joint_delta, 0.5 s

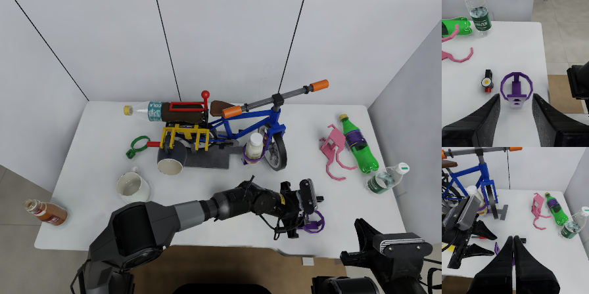R joints 6 9 -34 0 57 0, 125 -296 294, 88 9 -46, 10 -100 -1, 0. L joints -65 120 -91 -34 27 49, 188 -220 151, 3 -71 -71, -100 -4 0, 41. Camera 1 -6 850, 49 2 -87, 3 -100 -1

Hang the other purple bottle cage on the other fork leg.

L494536473497493503501
